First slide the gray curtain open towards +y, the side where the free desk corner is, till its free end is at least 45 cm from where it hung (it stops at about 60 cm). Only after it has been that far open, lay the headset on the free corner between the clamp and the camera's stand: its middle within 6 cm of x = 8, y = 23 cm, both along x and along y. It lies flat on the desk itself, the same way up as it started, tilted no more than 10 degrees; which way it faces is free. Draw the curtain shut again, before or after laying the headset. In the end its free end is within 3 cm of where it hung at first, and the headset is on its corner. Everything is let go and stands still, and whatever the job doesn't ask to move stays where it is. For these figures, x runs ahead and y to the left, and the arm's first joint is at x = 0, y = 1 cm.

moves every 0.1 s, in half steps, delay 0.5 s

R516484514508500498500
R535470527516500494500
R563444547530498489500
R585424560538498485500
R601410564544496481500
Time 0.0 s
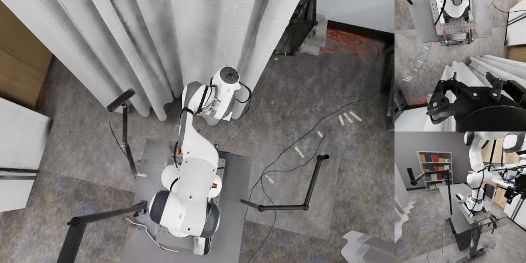C580 R519809338484599497405486529088e496721225

R607404566546496481500
R607404566548496479500
R607406566546496479500
R607406564546496479500
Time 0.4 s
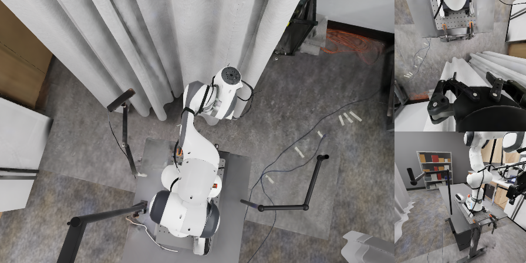C580 R523806343487599506405486528088e496721225

R605408566546494479500
R605408568546494479500
R601408572546494481500
R598410578546494481500
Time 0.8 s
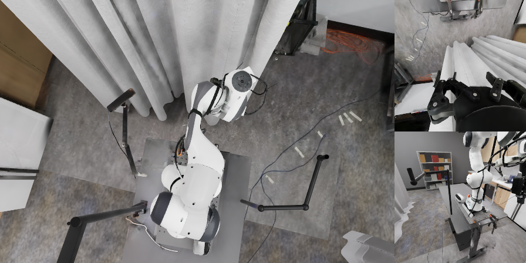C580 R538793355495596529404487525088e497722223

R596410584546494483500
R596412584544494483500
R596414584544494483500
R583426574536496483500
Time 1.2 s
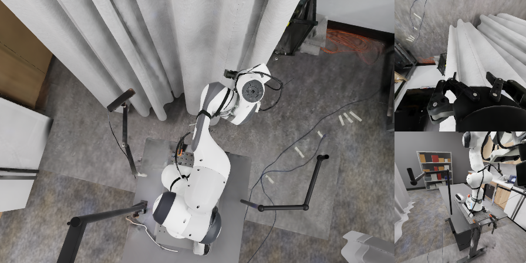C580 R556778365506584554403493522088e499722223

R571438563530496485500
R547458545518498490500
R527472529510498492500
R514482518506498494500
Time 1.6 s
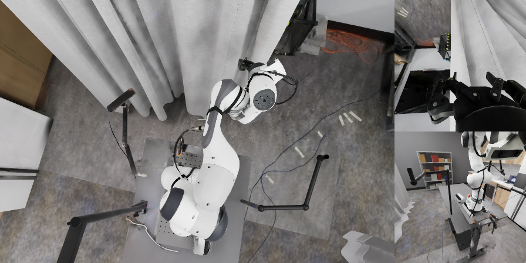C580 R568766374510570570402496519088e504721226

R508486512504498496500
R508488510
R508490508
R508492508
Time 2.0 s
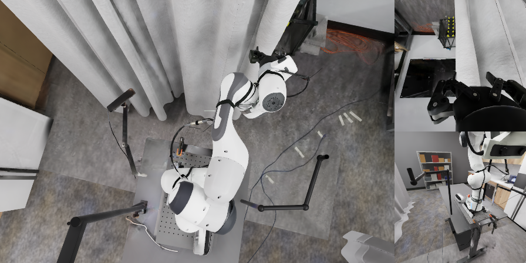C580 R577758382514559579402498518088e510720230

R504496506
R502498504
hold
hold
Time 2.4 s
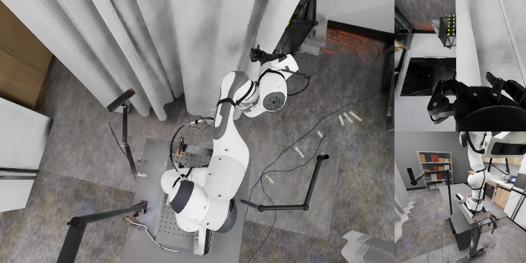C580 R578757383514558580402499518088e511720231

hold
R500500518
R501500536
R501502554
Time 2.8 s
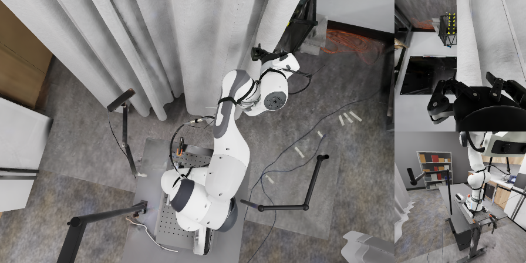C580 R578757384514558581401500517088e511720232

R505502564
R509502562
R513502556
R513500548
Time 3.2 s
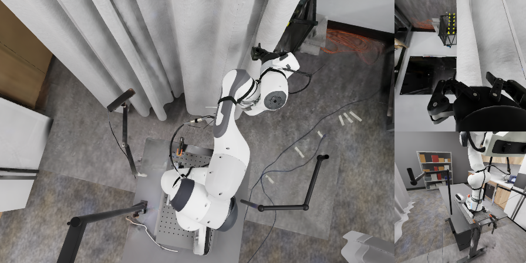C580 R578757384514557581401500517088e511720233

R513500542
R511498528
R508498516
R496498508
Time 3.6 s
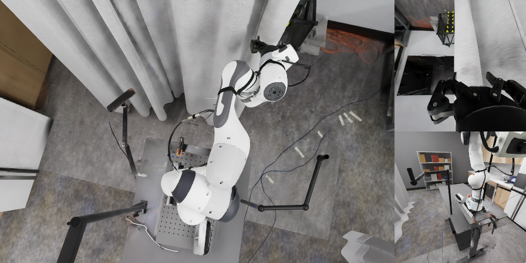C580 R578757393513557581401499517088e512718240

R482498504500498500500
R462498507
R442498509500494500500
R418498514500492500500
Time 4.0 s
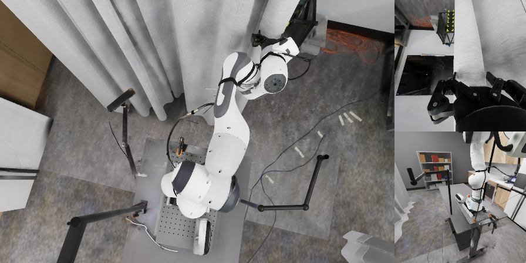C580 R579757398514557581401500517088e512718246

R400498516500492500500
R388498516500492500500
R384498518498492500500
R384498518498492500500
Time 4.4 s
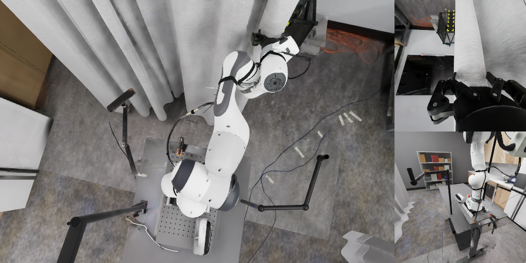C580 R578757399514557581401500517089e512718247

R386498518498492500500
R390498518500492498500
R392498518500494498500
R392500518500494498500
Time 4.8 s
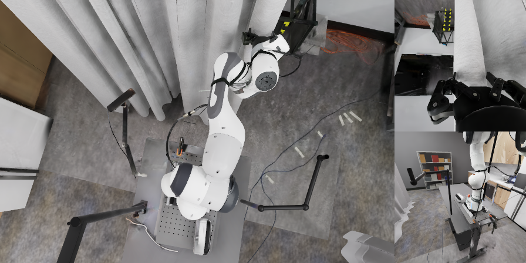C580 R567757401510557581401500513089e511718245

R394500518498494498500
R394500518498494496500
R396500518498494496500
R398500518500492496500
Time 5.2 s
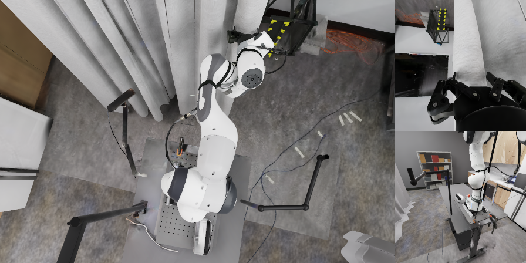C580 R552757403506557582400499508089e509718243

R400500518500492496500
R402500518500492496500
R402500518500494496500
R406500520500496496500
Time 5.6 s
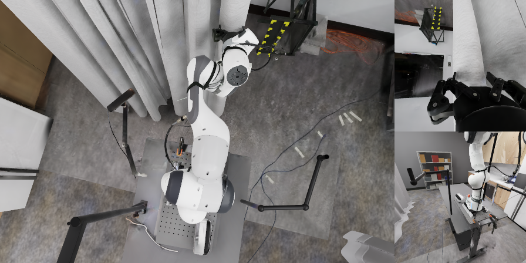C580 R537757405502557582400498504089e507717242

R410500520500496496500
R414500518
R416502518500498498500
R418502518500498500500
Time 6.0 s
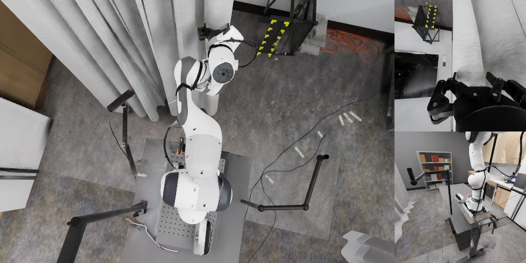C580 R520757408497558582400498498089e505717242

R418502518498498500500
R418502518498498500500
R416502518498498500500
R416502518498498498500
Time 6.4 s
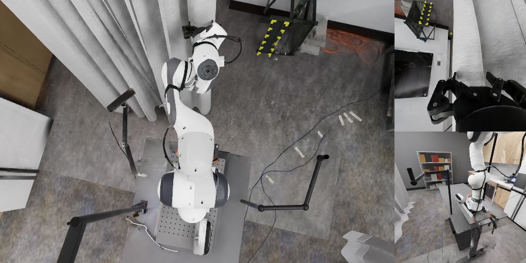C580 R507756410494557582400500493088e503717244

R418502520500498498500
R418502520500498500500
R424502520
R446502517498502500500
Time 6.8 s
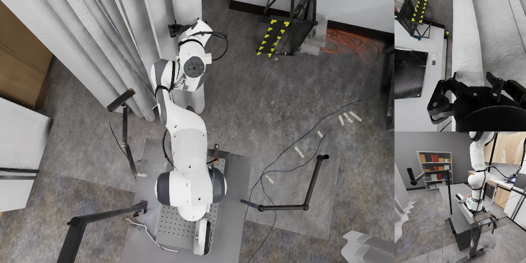C580 R493756412491557582401499489088e501717246

R456502515498502500500
R464502513
R468502513498502498500
R472504511
